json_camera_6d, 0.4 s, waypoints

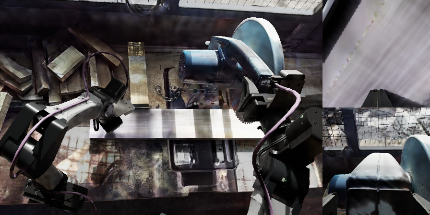R 225 -59 601, -10 -82 57, 98 0 17, 58. L -187 56 962, -2 31 95, 61 76 -24, 0. Camera 968, 13 -38 -91
{"right": {"position": [0.225, -0.059, 0.601], "rotation": [0.138, -0.578, -0.804, 0.985, -0.005, 0.173], "gripper": 0.058}, "left": {"position": [-0.187, 0.056, 0.962], "rotation": [0.794, -0.572, 0.207, 0.608, 0.759, -0.235], "gripper": 0.000}}

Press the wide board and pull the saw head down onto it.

{"right": {"position": [0.230, -0.065, 0.597], "rotation": [0.136, -0.552, -0.823, 0.988, 0.009, 0.157], "gripper": 0.000}, "left": {"position": [-0.188, 0.059, 0.972], "rotation": [0.792, -0.574, 0.209, 0.610, 0.756, -0.236], "gripper": 0.000}}
